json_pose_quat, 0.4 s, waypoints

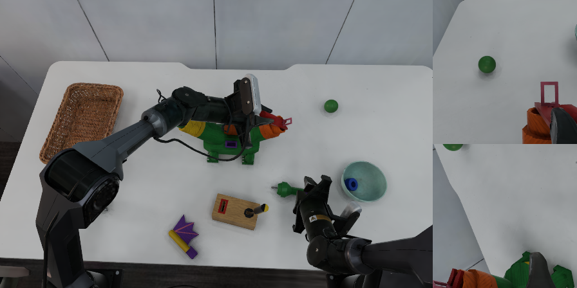R 236 -210 112, 81 -4 -59, -55 31 -78, 39. L 380 -105 230, 18 -86 -47, -98 -10 -19, 18. Camera -3 -1 855, 44 3 -90, 1 -100 -3
{"right": {"position": [0.236, -0.210, 0.112], "rotation": [0.354, -0.517, 0.727, -0.282], "gripper": 0.039}, "left": {"position": [0.380, -0.105, 0.230], "rotation": [0.278, 0.601, -0.611, 0.433], "gripper": 0.018}}

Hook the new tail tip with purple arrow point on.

{"right": {"position": [0.224, -0.205, 0.049], "rotation": [0.281, -0.602, 0.694, -0.277]}, "left": {"position": [0.380, -0.105, 0.231], "rotation": [0.278, 0.602, -0.609, 0.435], "gripper": 0.000}}
